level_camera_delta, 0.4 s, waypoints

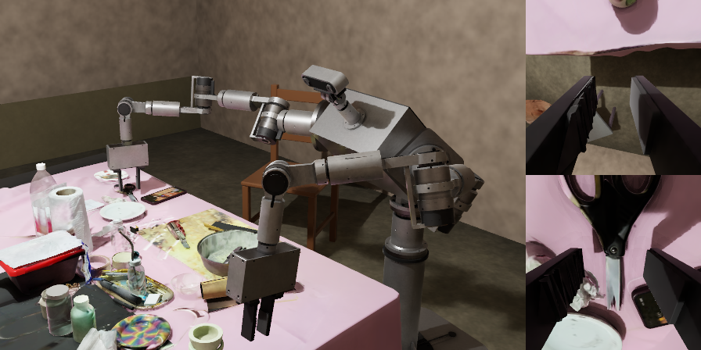R -497 824 2137, -1 100 0, 91 1 42, 55. L -14 685 1008, -13 98 -12, 72 17 67, 30. Base. Camera 866, 0 34 94, 100 0 0

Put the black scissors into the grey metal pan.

R499528503501501498499 L500500500500500501498 B500500501
